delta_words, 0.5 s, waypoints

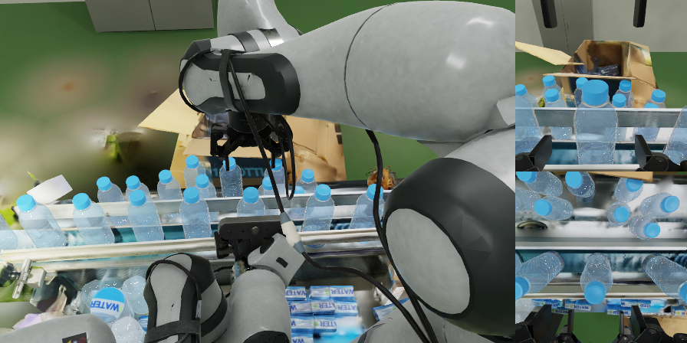R -15 659 520, 1 99 -15, 100 0 6, 86. L -12 758 449, -5 50 87, 100 0 6, 89. Camera 1002, 0 79 61, 100 0 0

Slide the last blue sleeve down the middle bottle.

done
